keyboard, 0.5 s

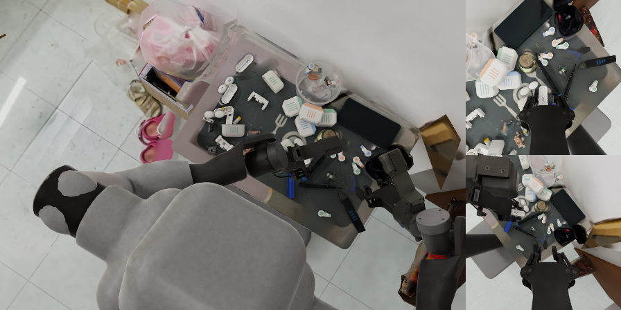R 343 1131 93, -17 89 42, 92 -1 39, 28. L 193 1237 167, 46 88 11, 26 -2 -97, 35. Camera 1268, 0 99 15, 100 0 0

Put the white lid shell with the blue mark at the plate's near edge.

R> x1 L> f2 w1 i1 x24
